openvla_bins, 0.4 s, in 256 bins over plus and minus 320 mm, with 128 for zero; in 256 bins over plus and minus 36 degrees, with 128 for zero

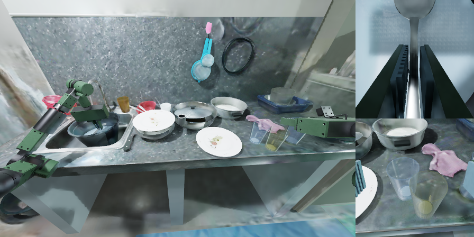R 437 10 441, 1 -11 99, 100 0 -1, 86. L -475 52 736, -4 71 70, 98 -12 19, 10. Base. Head 0 31. Camera 445, -1 -85 -52

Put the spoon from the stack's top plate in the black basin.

128 128 128 128 128 128 255 126 148 138 106 129 123 0 128 128 128 128 128
